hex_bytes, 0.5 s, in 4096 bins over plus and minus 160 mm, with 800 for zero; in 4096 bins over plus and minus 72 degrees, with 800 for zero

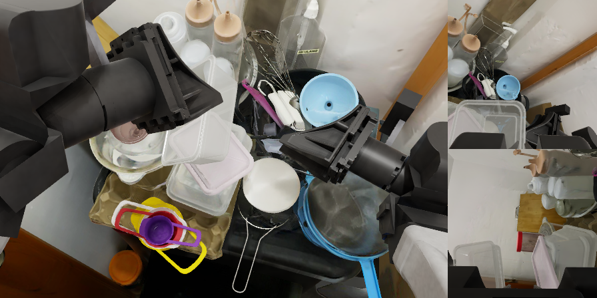R 90 434 259, -80 4 60, 14 98 11, 29. L -18 319 254, 63 37 68, 70 -65 -30, 5. Camera 729, -1 86 51, 100 1 0

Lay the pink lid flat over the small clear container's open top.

6E5A1B8408387B98729DC8366C5826A447709C8FFF
